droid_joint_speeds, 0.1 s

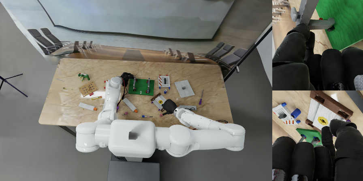R joints -25 -7 -28 -115 -61 12 -17, 338 -242 83, 5 23 -97, -84 -51 -17, 7, tips 16 -137 181, 15 -153 182, -3 -130 114, 11 -124 105, 25 -126 96. L joints 57 -99 -99 -49 36 16 -26, 626 36 87, 27 -96 -3, 62 19 -76, 0, tips 0 152 192, -7 147 178, -25 138 99, -4 131 97, 12 130 94. Camera -166 -34 1308, 47 3 -88, 5 -100 -1

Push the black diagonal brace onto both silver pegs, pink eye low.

[-0.07, -0.06, -0.01, 0.44, 0.66, -0.44, -0.61, 0.85, 0.000, 0.000, 0.000, -0.004, -0.011, 0.008, 0.000, 0.000, 0.000, 0.000, 0.000, 0.000, 0.000, 0.000, 0.000, 0.00, 0.00, 0.00, 0.00, 0.00, 0.00, 0.00, 1.00, 0.000, 0.000, 0.000, 0.000, 0.000, 0.000, 0.000, 0.000, 0.000, 0.000, 0.000, 0.000, 0.000, 0.000, 0.000]
